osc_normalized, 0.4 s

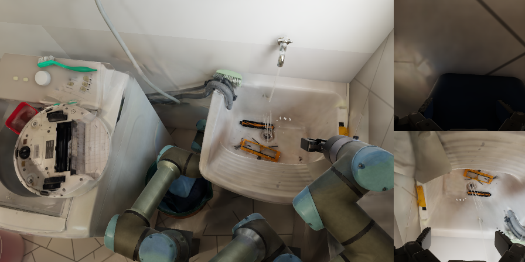R 370 -260 1148, 47 1 -88, -1 100 1, 88. L 646 93 102, -14 -38 -92, 99 -8 -12, 87. Camera 80 -21 1929, 34 15 -93, 14 -98 -11

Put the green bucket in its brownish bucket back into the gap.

[0.000, 0.000, 0.000, 0.000, 0.000, 0.000, -1.00, 0.054, 0.157, 0.102, -0.030, 0.027, 0.071, -1.00]
